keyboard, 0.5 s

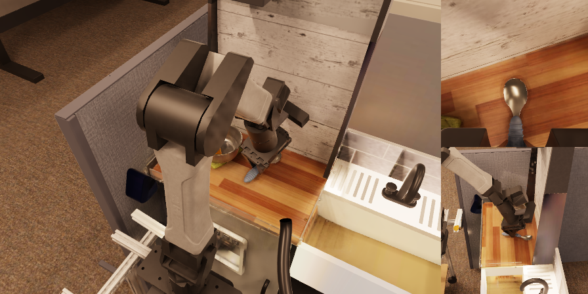R 89 624 542, 24 90 35, 68 10 -72, 17. Camera 640, 0 71 70, 100 0 0

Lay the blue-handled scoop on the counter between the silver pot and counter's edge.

> a29 r30 s19 e17 x17
